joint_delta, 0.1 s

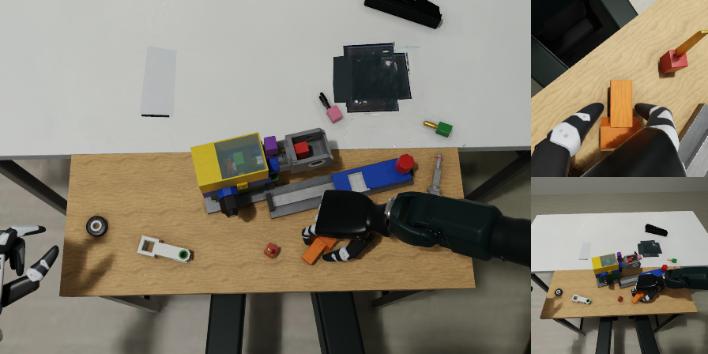R joints -70 -44 100 2 -5 -9 -8, 349 -50 21, -35 37 -86, 62 78 8, 31, tips 8 71 188, 24 122 187, 7 87 132, -14 98 127, -34 112 121. L joints 8 31 34 -20 0 -19 -17, 323 352 229, 56 -83 -1, 70 47 54, 25, tips 11 102 182, 1 135 195, 15 94 146, 37 102 140, 57 114 131. Camera 180 39 1017, 29 0 -96, 1 -100 0

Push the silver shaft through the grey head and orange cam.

R464465499480485491517499t500501500i500499500r500500500 L500500500500500500500506t500501500i500499500
